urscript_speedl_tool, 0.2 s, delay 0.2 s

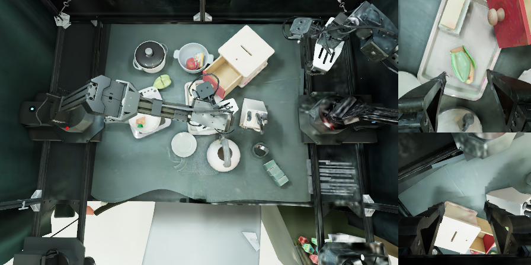R 343 695 344, -1 100 0, -40 0 -92, 60. L 38 862 233, -15 91 38, 88 -6 48, 57. Camera 946, -1 98 18, 100 1 0

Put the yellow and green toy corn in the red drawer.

speedl(in_tool([0.000, 0.000, 0.000, 0.00, 0.00, 0.00]), a=5) # right
rq_move(12) # right
speedl(in_tool([-0.026, -0.008, -0.003, 0.23, -0.06, -0.39]), a=5) # left
rq_move(21) # left
